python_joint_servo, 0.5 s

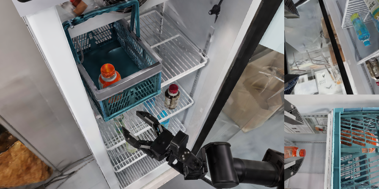R joints -10 -46 31 -144 -47 24 -42, 486 -82 488, 95 31 0, 31 -95 0, 68. L joints 12 8 3 -119 66 81 -16, 284 -34 230, 17 -94 -29, -26 -33 91, 106. Camera 162 74 1177, 47 -29 -83, -53 -85 0
right.servo_j([-0.181, -0.811, 0.536, -2.508, -0.819, 0.418, -0.734])
right.gripper.move(0.068)
left.servo_j([0.218, 0.146, 0.054, -2.084, 1.154, 1.413, -0.280])
left.gripper.move(0.106)

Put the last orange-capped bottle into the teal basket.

right.servo_j([-0.243, -0.626, 0.614, -2.237, -0.651, 0.366, -0.682])
right.gripper.move(0.069)
